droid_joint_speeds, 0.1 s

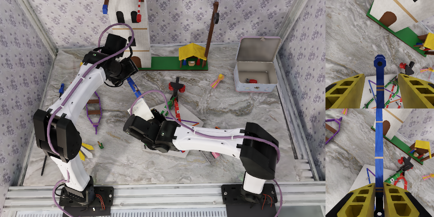R joints 69 101 75 -28 45 18, 262 60 168, 81 14 -57, 41 -84 37, 10. L joints -22 104 97 -54 -1 -50, 425 151 199, 48 -15 -86, 40 -84 37, 49. Camera -152 2 953, 49 1 -87, -1 -100 -2

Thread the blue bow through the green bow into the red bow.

[0.00, 0.00, 0.00, 0.00, 0.00, 0.00, 1.00, -0.01, -0.01, 0.00, 0.05, 0.01, -0.02, 0.48]
